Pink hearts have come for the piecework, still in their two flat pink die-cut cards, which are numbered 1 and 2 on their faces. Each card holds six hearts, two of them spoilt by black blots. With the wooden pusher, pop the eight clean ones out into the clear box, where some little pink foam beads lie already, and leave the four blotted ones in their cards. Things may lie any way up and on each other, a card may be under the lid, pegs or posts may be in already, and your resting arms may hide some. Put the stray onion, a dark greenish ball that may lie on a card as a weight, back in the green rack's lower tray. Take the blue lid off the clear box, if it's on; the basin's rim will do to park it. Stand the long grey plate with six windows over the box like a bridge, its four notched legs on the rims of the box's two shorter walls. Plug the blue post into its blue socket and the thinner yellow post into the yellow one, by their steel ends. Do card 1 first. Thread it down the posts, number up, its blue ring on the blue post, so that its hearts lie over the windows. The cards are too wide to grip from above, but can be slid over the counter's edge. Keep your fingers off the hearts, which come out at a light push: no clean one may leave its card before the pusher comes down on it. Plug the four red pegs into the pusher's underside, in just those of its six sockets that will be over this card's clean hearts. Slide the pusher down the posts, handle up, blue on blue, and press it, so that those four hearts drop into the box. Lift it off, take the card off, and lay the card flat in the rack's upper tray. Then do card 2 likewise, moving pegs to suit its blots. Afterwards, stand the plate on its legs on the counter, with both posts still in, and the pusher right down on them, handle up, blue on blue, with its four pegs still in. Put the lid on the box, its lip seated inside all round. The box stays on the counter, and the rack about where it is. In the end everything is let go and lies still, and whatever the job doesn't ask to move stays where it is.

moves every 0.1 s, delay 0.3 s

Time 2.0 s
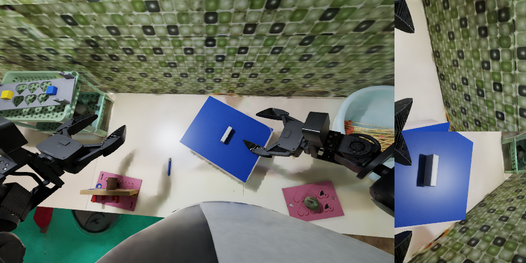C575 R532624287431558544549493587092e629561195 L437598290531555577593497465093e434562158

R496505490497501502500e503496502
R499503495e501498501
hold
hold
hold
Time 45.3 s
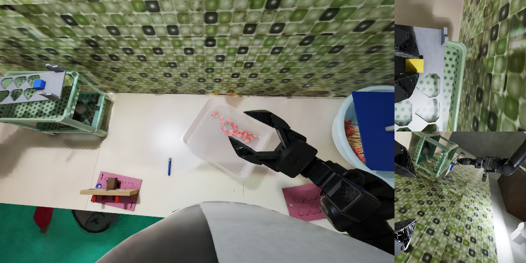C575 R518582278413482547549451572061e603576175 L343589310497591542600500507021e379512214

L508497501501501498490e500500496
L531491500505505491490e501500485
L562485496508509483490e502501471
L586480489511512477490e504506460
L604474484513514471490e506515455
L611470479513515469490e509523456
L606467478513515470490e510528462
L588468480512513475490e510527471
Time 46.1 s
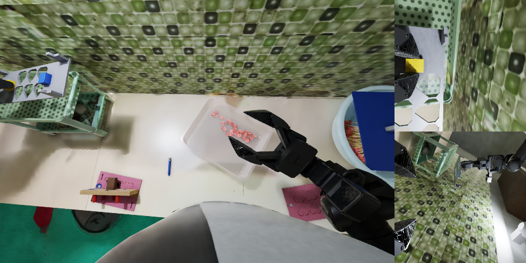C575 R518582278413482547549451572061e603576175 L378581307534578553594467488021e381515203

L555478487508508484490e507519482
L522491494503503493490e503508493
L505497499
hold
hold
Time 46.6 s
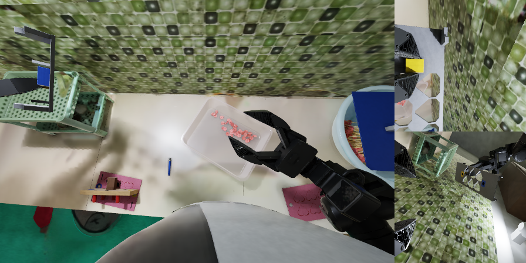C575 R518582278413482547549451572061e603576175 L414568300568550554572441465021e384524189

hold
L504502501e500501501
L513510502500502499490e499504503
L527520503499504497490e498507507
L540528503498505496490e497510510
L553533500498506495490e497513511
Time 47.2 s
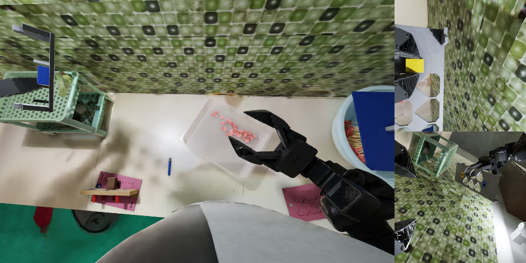C575 R518582278413482547549451572061e603576175 L416569301568549554571440464021e384526190

L563534497497507494490e497514513
L570533492496507492490e497515514
L573530488496506491490e498515514
L574525483496506491490e499514514
L572520479495505492490e499513514
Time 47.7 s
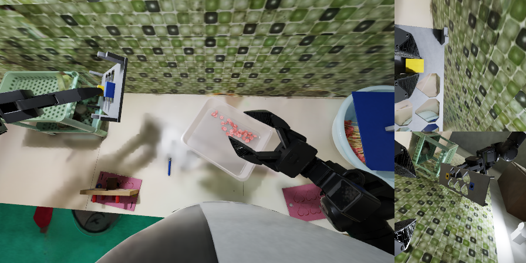C575 R518582278413482547549451572061e603576175 L442585302577544546563433460021e383531195

L565515476494504492490e499511513
L556510475494504492490e500509511
L546507478495503494490e500507509
L534504482496502496490e500505506
L521501488497501497490e500503503
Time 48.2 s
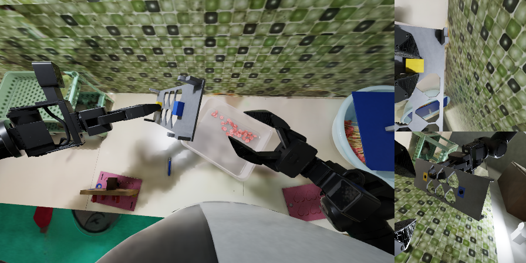C575 R518582278413482547549451572061e603576175 L475594293585536538550422462021e383537201

L509500495e500501501
L502500498
hold
hold
hold
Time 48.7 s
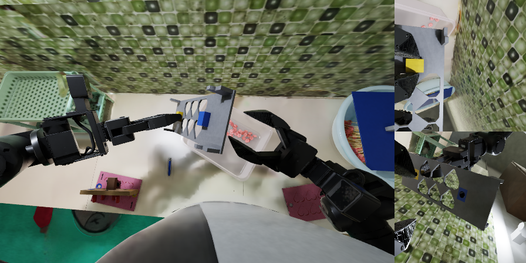C575 R518582278413482547549451572061e603577177 L484595289587534535546419465021e383539203

R497502503499498501500e500505507
R489507512495493503500e496514520
R479510519491487506500e492524536
R470506521490482508500e488528549
R466502517490479508500e488525554
R470496511493480507500e489518549
R480495506496486504500e493510534
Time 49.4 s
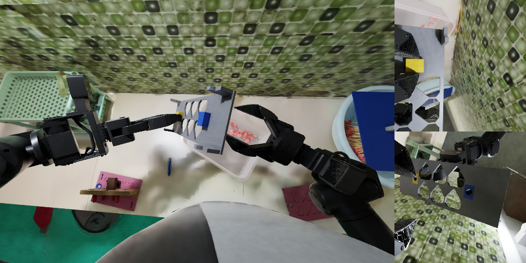C575 R510586284408481533538464585061e601582187 L484595288587534535546419465021e383539203

R491497503499494502500e497504515
R497499500
hold
hold
hold
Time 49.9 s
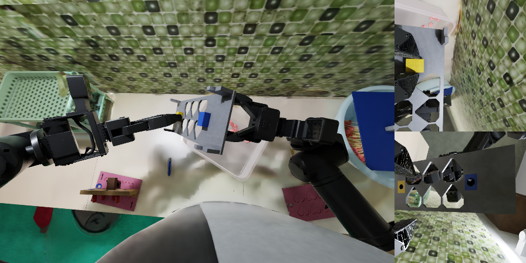C575 R502585287404476516522472593061e597589202 L484595288587534535546419465021e383539203

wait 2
R482487500
R464473501
R474475499501500502460
R493489498501500501460
R500500500500500500460
R500500500500500500460
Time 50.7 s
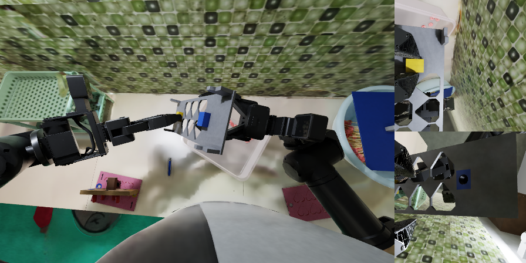C575 R493578287404476515522472594053e595589203 L484595288587534535546419465021e383539203

R500501500500500500460
R500500500500500500460
hold
hold
hold
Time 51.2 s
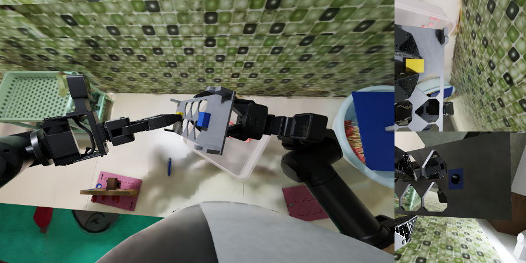C575 R493578287404475516522472594050e594590203 L484595288587534535546419465021e383539203

hold
L500500500500500500522
L500500500500500500522
L500500500500500500519
L500500501500500500508
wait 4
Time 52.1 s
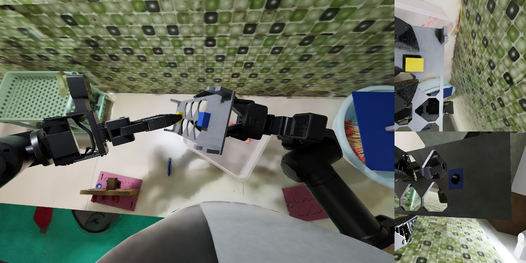C575 R493578287404476516522473594050e594590203 L484595288587534535546419464041e383539202

L493498497
L488496495
L487496497
L490497498
L492498498
L493499498
L493499498
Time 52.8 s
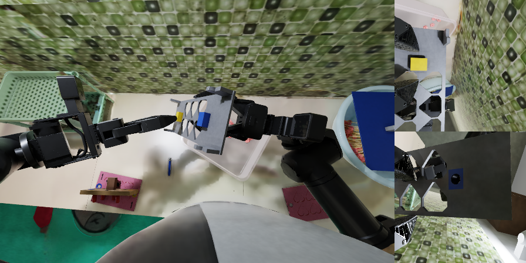C575 R493578287404476516522473594050e594590203 L480593287588534535546418465041e384539199

L494499498
L494499499
L494499498
L495500499
L497501500
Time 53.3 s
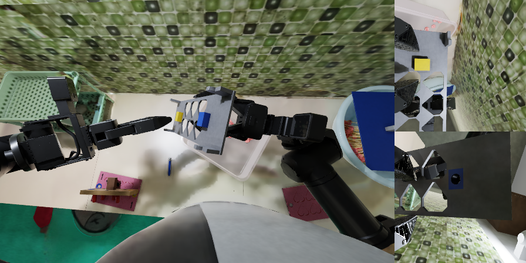C575 R493578287404476516522473594050e594590203 L478592286588534535546418464041e384539196

hold
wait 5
R500498500503499498490e501500503
R498491498512497495490e505500514
R498484498523493490490e511498530
R498481496531490485490e515495543
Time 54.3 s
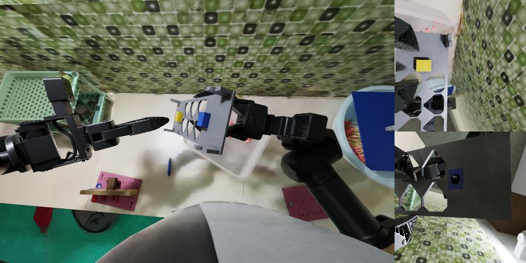C575 R493578286404476515522472593050e595590204 L476592285587534535546419464041e385539195

R500483498538489481490e518490551
R504489501542488477490e519484555
R510495508544489475490e520479556
R517498517543491474490e520474552
R521501524539494475490e518471546
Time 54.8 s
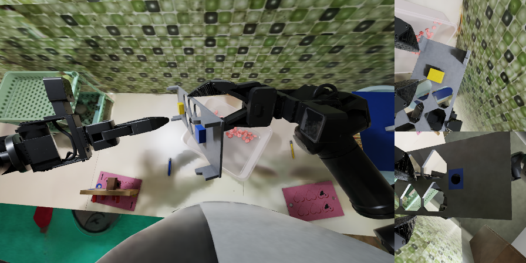C575 R492572284401505490490422562050e602585223 L476592285587534535546419464041e385539195

R522499527533496478490e515472537
R520499524525497482490e511477528
R513497516515499490490e506485517
R505498507505500496490e503494506
R501499502
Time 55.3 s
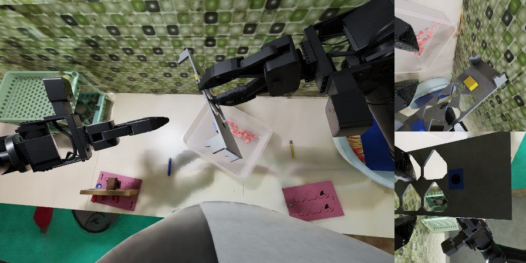C575 R502573294413550497450413502050e609575243 L476592285587534535546419464041e385539195

hold
hold
hold
hold
R498507496502498498490e499500502
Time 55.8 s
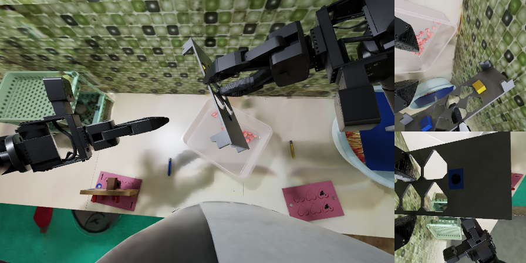C575 R504573296415553500447415498050e610571247 L476592285587534535546419464041e385539195

R493525483508491490490e496499506
R490548468514483481490e492498512
R493564458520476475490e489497516
R503572458525472471490e488496518
R514571465528469470490e488494519
R521562476528469472490e488493518
R524550488526473476490e490493516
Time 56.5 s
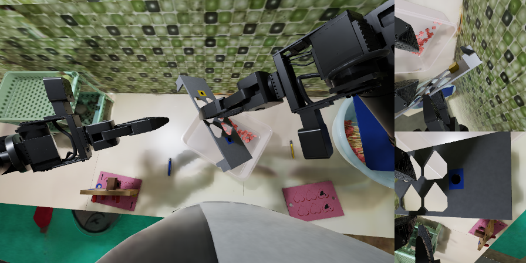C575 R503599281441581497428446456050e607570252 L476592285587534535546419464041e385539195

R521534496521478481490e493494512
R514518499513486489490e495496508
R504506500505495496490e498498503
hold
hold
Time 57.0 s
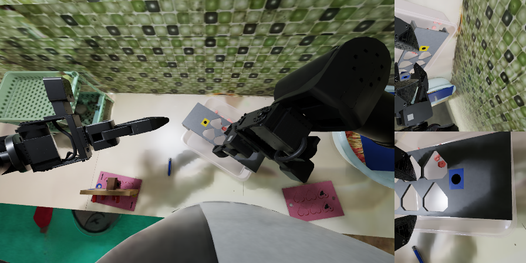C575 R514622276474595516445499416050e602568259 L476592285587534535546419464041e385539195

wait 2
R500501500
R500502500
R500503500
R500504499e505493504
R500504500e505491505
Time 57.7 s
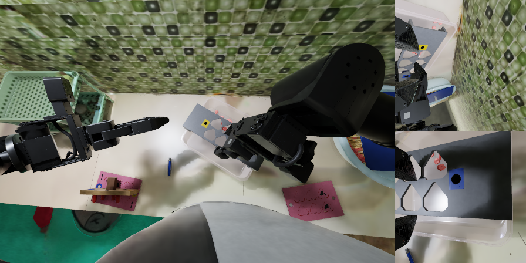C575 R514623276474595517446501416050e602567260 L476592285587534535546419464041e385539195

R502502501
R501502500
R501503500
R501504500
R501504500
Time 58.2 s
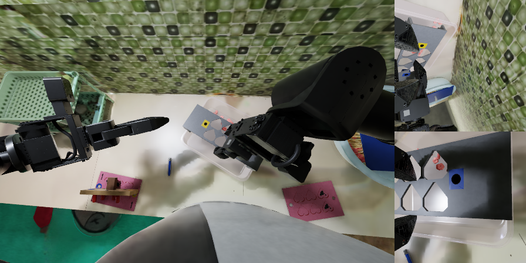C575 R514624276474595517446500416050e603566261 L476592285587534535546419464041e385539195

R501503500
R501503500e503496502
R501504500e503495502
R501503500
R500503500
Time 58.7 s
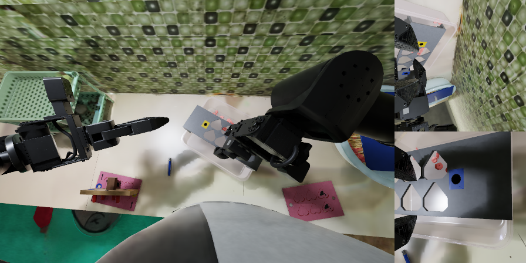C575 R514626276474595517446500416050e603566260 L476592285587534535546419464041e385539195

R500503500
R501504499
R500504499
R500503500
R501503500
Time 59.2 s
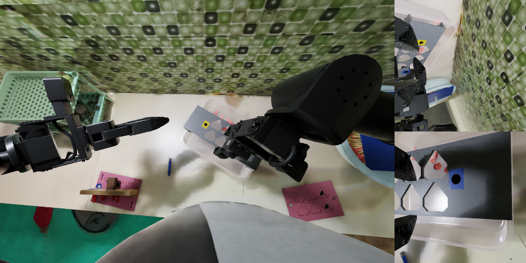C575 R514627276474595517446501416050e604565261 L476592285587534535546419464041e385539195

R500503500e502496502
R500503500e502496502
R502502501
R501502500
R500500500
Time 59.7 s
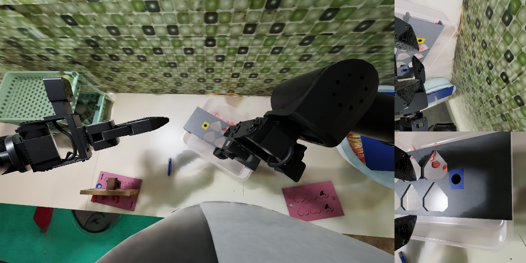C575 R514629277474595517446500416050e604565261 L476592285587534535546419464041e385539195

hold
hold
hold
hold
R500500500500500500514
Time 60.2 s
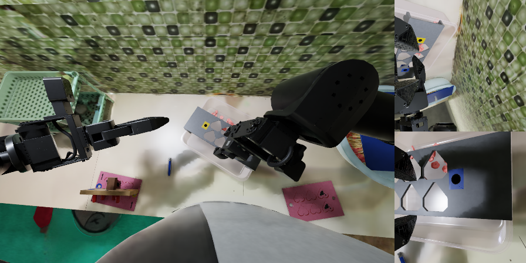C575 R514629277474595517446500416050e604565261 L476592285587534535546419464041e385539195

R500500500500500500511
R500500500500500500509
hold
hold
hold
hold
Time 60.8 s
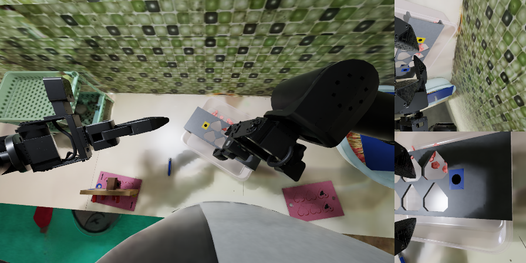C575 R514629277474595517446500416060e604564262 L476592285587534535546419464041e385539195

R502478498
R505455497
R504468501
R502491503
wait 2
R501499501500501501500e502501498
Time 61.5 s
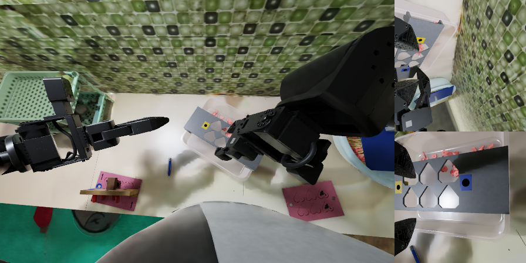C575 R515617276474595517446500416060e606560264 L476592285587534535546419464041e385539195

R502498501499504503500e506505491
R503497501498507505500e511511482
R507496501498511507500e516515473
R514496503498514508500e521516464
R523497504499516507500e525514457
R531499506499518506500e526510453
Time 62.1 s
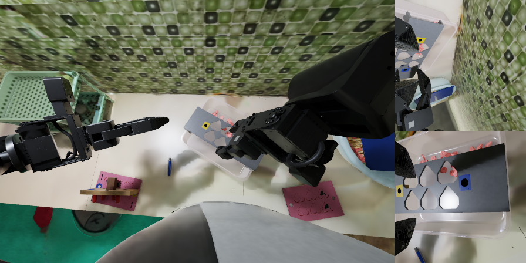C575 R517616277470594518438496422060e610562257 L476592285587534535546419464041e385539195

R539500505500518504500e527505450
R547502504501517501500e526499449
R550502501502516498500e525493452
R551501499502514496500e522488456
R548500496503511495500e520484462
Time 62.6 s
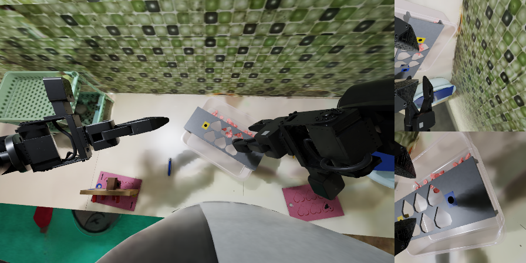C575 R534616280469591528418490443060e622565236 L476592285587534535546419464041e385539195

R543499496503509494500e517482468
R535498495502506494500e513484477
R526497497502504495500e509487484
R515498498501502497500e505492491
R506500498e502496496
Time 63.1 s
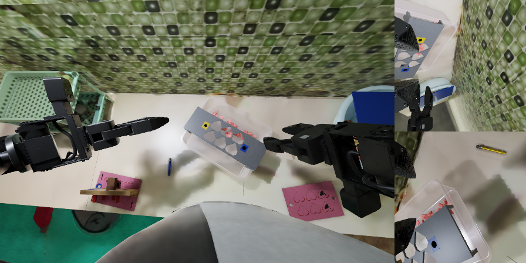C575 R557615280484591537409501460060e632560218 L476592285587534535546419464041e385539195

hold
hold
hold
hold
R504505501499502500500e499501497
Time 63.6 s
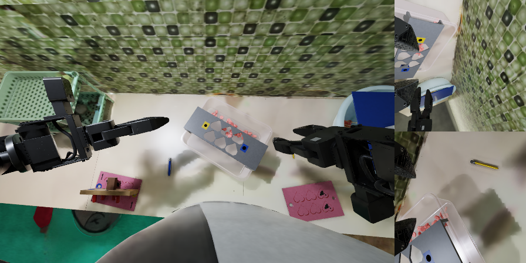C575 R561615279487591539408503461060e634557214 L476592285587534535546419464041e385539195

R515518504497508501500e498505488
R530535504493516502500e495507477
R545548498490521501500e494507469
R554553489490521500500e494505465
R552547482491519499500e494502467
R537532483493513499500e496500478
R516514491496505500500e498500491
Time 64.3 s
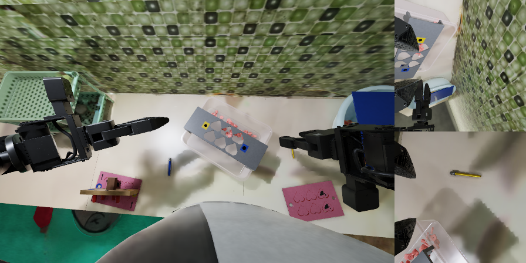C575 R574630280494594532402500482060e632559207 L476592285587534535546419464041e385539195

R504504498
hold
hold
hold
hold
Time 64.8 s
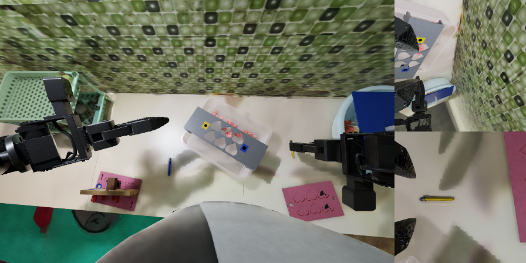C575 R586640276499597526400500496060e631559199 L476592285587534535546419464041e385539195

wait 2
R500501499500501500461
R500502499500501500461
R500503499500500500470
R501503499500500500488
R500503498
R500503498
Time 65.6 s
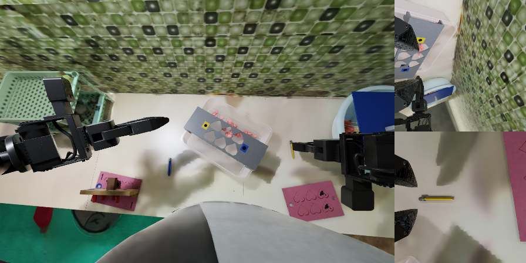C575 R586641276499597526400500497024e631560198 L476592285587534535546419464041e385539195

R500503499
R500504498
R499504498
R499504498
R499503498
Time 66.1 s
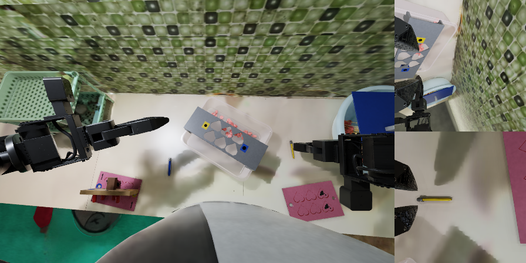C575 R586642275499597526400500497021e630560198 L476592285587534535546419464041e385539195

R500503499
R499503498
R500503498
R499504498
R499504498
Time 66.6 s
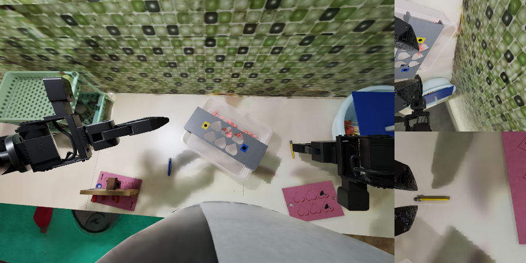C575 R586644275499597526400500497021e630561197 L476592285587534535546419464041e385539195

R499503498
R500503498
R500504498
R500504498
R499503498
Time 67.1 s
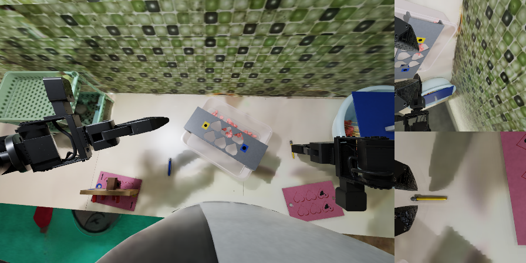C575 R586645274499597526400500497021e629561197 L476592285587534535546419464041e385539195

R499503499
R499504499
R500503499
R500503499
R500503499
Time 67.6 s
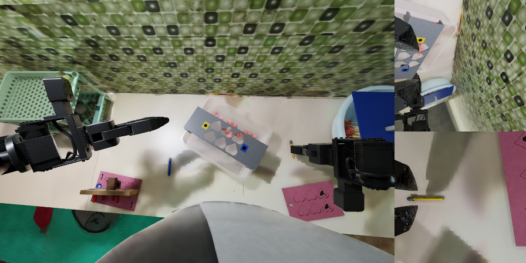C575 R586647274499597525400500497021e629562196 L476592285587534535546419464041e385539195

R500503499
R499503498
R499504498
R499504498
R500503498
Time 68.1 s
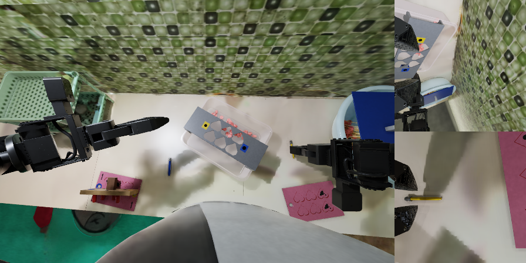C575 R586648274499597525400500497021e628562196 L476592285587534535546419464041e385539195

R500503498500501500500
R500503499
R499503499
R500503499
R500503500
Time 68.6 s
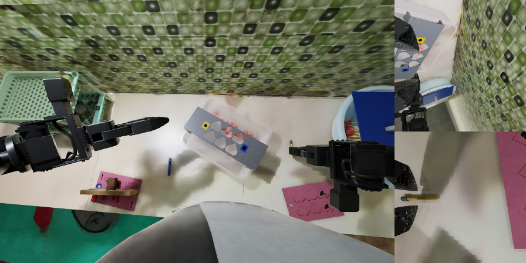C575 R586649273499597526400500498021e628563195 L476592285587534535546419464041e385539195

R500503500
R499502500
R500502501
R500502501
R500503501
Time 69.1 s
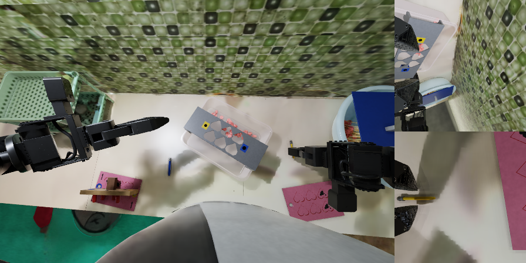C575 R586651272499597525400500498021e627563195 L476592285587534535546419464041e385539195

R500503501
R500500500
R500500500
hold
hold
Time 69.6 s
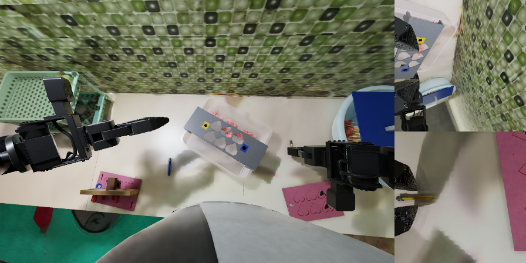C575 R586651273499597526400500498021e627564195 L476592285587534535546419464041e385539195

R501500500
R501499499
R501499499500500500479
R501499500500500499479
R501499500500500499487
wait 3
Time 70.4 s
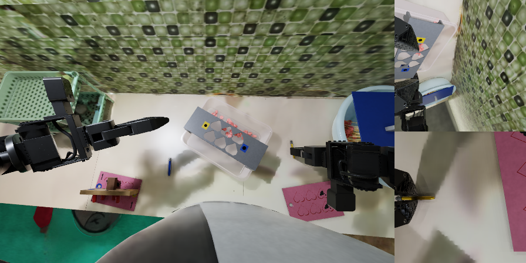C575 R586651273500597525400500498004e628563195 L476592285587534535546419464041e385539195

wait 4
R500481500
R500462500500500501497
R501453503497504504497
R502454502493508507497
R504454505493509508497
R505454504493509508497
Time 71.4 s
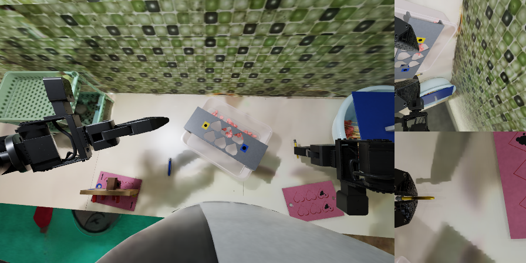C575 R585639271497598522400496501004e631558196 L476592285587534535546419464041e385539195

R505474503496505504497
R505493503
hold
hold
hold
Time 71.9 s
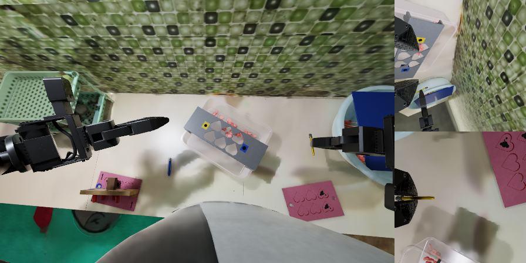C575 R585622272488598513402486512004e637550201 L476592285587534535546419464041e385539195

R496501500499502502497e499502499
R482501499497505508497e498505500
R462500498495508516497e496510502
R445497500492511524497e494514504
R433491502488514529497e492518508
R427484507485517532497e490521511
R424478512483519535497e489522513
